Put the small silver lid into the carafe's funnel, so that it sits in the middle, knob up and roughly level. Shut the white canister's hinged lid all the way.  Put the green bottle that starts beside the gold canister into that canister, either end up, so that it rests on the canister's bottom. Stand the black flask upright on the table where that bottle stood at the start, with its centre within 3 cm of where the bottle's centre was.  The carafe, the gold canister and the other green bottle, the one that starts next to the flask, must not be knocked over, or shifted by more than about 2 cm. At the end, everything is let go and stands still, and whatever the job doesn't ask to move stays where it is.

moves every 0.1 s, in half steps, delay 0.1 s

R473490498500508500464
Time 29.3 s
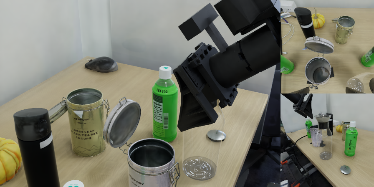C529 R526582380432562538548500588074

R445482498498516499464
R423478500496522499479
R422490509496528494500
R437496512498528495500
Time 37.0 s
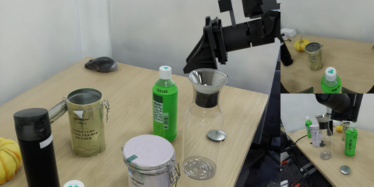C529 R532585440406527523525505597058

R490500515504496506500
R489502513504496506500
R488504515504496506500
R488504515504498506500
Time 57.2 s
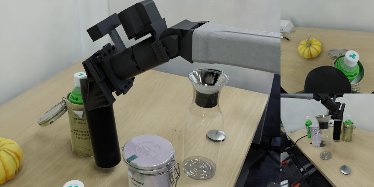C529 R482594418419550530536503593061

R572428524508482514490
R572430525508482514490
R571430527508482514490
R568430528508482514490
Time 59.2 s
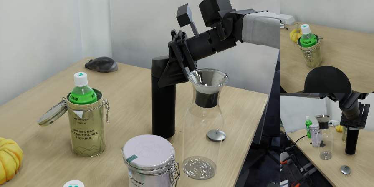C529 R518597446410541516519503598061

R502508490
R502502490
R500498489
R501498487
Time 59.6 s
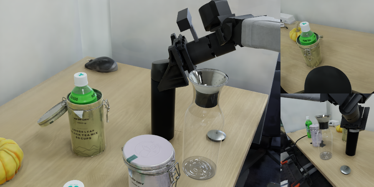C529 R518599446410540515518503598061

R501496487
R502496488
R501496487
R501496487
R502496488
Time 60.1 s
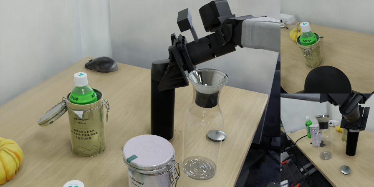C529 R517599446409539515517503599061

R502496488
R502496488
R502496488
R501496492
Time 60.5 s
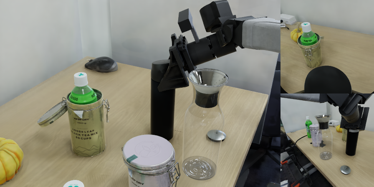C529 R518599446409539514517502599061

R500496494
R501496496
R501496496
hold
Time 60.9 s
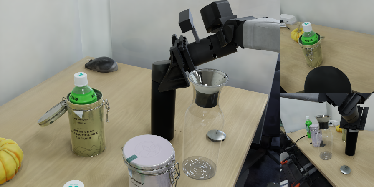C529 R518599445409539514517503599061

hold
hold
hold
hold
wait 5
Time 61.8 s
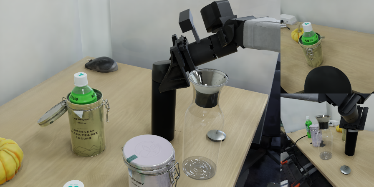C529 R518599445409540514517503598061

hold
R499498502500500500514
R499498502502500501514
R499498502502500501513
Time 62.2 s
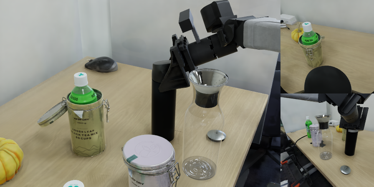C529 R518599445409540515517504598075

hold
hold
R499504504
R499504504
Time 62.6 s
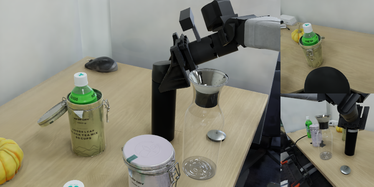C529 R518598445409539515518503598074

R499504504
R520496499
R542486497
R567480494499502497500
R584470498501504496500
R563474498505502498500
R558490505505510491500
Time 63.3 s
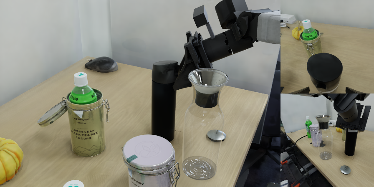C529 R530595445411542517522506597074

R565510508502518484500
R555518506499518485500
R561528508500526478460
R565538504495534474460
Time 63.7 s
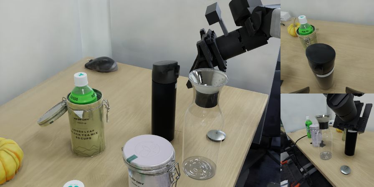C529 R538597444415547524529505595059

R565544497492540471462
R564546495490544470483
R564546495490548470500
R564548495487550472500
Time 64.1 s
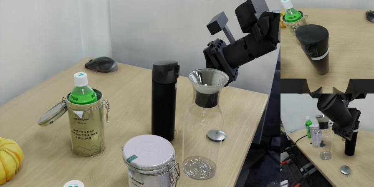C529 R547604442428560535546504589021

R563552492485550471500
R559556493483550472500
R550560493484546475500
R538558495486540480500
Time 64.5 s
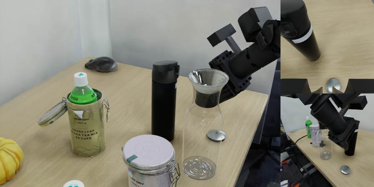C529 R556612440446572544566503575019

R531552497487534482500
R522536500492524488500
R514532503493518491500
R508534501495514492500
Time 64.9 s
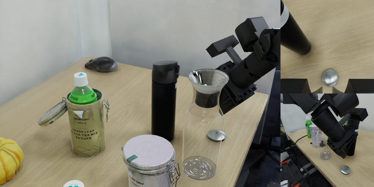C529 R560617440456576548575502566019

R504538501492512493500
R503540499492510493500
R502540501492510493500
R503546499490508492500
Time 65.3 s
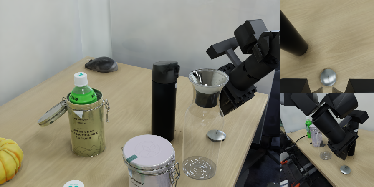C529 R561619440459577550578501563019

R503548499490508494500
R502548501490506494500
R501544498490504494500
R501538498490504494500
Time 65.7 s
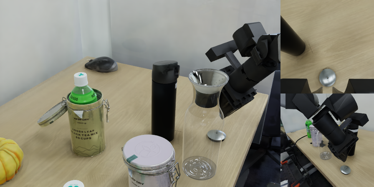C529 R561621440461577550579501561019

R501534498491504495500
R501534498491502495500
R499534497491502495500
R499528497493502495500
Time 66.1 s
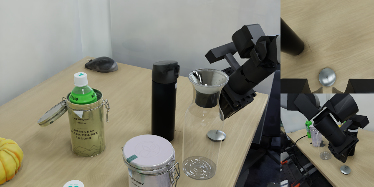C529 R561623440462579549580501560019

R499516497
R501506498
hold
hold
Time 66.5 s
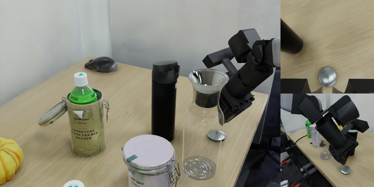C529 R561625440464580548580501559019

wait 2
R495514509
R491526514
R489532511
R492532505
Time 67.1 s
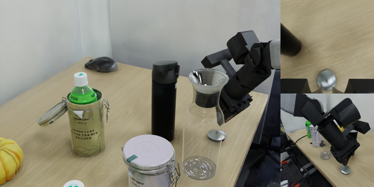C529 R560628442464580548580501560019

R493524506
R495520507
R496518505
R497518503
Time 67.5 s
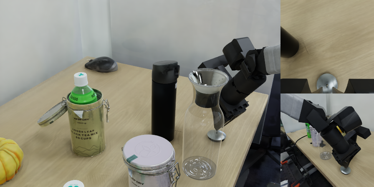C529 R559632443464580548580501559019

R497518501
R497520501
R498516499
R498510499
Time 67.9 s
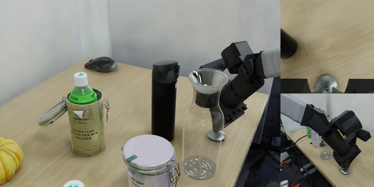C529 R559634443464580548580501559019

R500504500
hold
hold
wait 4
R500500500500500500481
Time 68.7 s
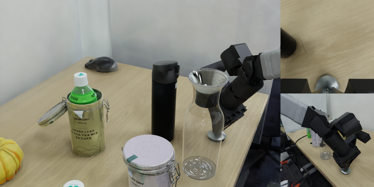C529 R559635443464580547580501559019

R500500500500500500481
R500500500500500500495
hold
hold
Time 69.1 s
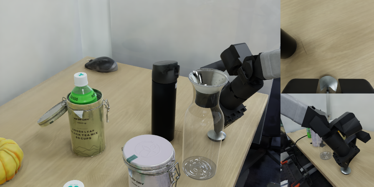C529 R558635444464580548580501559003

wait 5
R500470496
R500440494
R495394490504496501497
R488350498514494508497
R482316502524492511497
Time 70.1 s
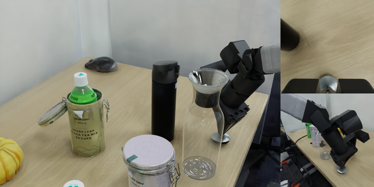C529 R560630438467586539580504560003

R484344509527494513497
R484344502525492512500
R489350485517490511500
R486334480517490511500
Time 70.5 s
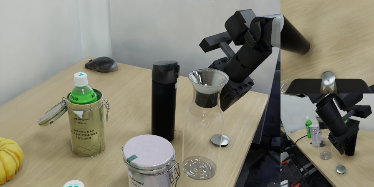C529 R559611437465584542579503561000

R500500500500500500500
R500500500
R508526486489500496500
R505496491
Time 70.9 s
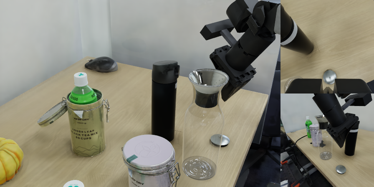C529 R559608435465585540579503561000

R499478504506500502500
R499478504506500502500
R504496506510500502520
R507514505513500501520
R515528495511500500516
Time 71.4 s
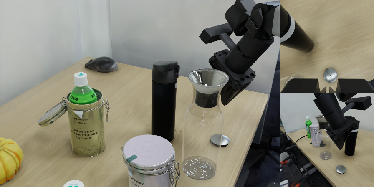C529 R559610437464583543579502561023

R521528484508500501500
R521516489511500504500
R520508493513500505500
R517498494513500505500
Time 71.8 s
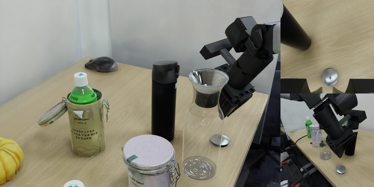C529 R560619435465582544579502561020

R516498498509500504500
R511496500509500504500
R509496504509500504500
R510496502509500504500
